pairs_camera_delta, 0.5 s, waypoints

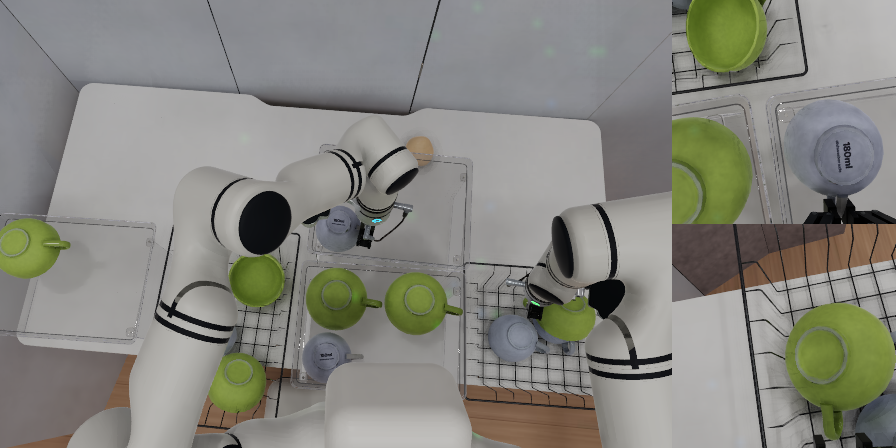R 369 138 945, 24 25 94, -19 96 -21, 28. L 56 13 908, 0 29 96, 23 -93 28, 9. Camera 1032, 0 -29 -96

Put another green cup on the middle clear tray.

R: position x=+9 y=+13 z=+37 rotation rx=-1.0 ry=+0.7 rz=-0.4 grip=+1 | L: position x=+0 y=-7 z=-23 rotation rx=-0.1 ry=+0.0 rz=+0.0 grip=+14
